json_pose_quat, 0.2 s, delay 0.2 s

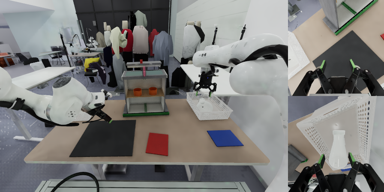R 699 -439 106, -10 3 -99, -23 -97 0, 81. L 470 224 92, 46 -19 -87, -56 -82 -12, 81. Camera -102 -43 547, 88 4 -47, 3 -100 -4
{"right": {"position": [0.699, -0.439, 0.106], "rotation": [0.008, -0.992, 0.114, 0.053], "gripper": 0.081}, "left": {"position": [0.470, 0.224, 0.092], "rotation": [0.021, 0.919, -0.299, 0.256], "gripper": 0.081}}

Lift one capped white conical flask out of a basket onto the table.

{"right": {"position": [0.711, -0.456, 0.102], "rotation": [0.010, -0.987, 0.146, 0.067]}}
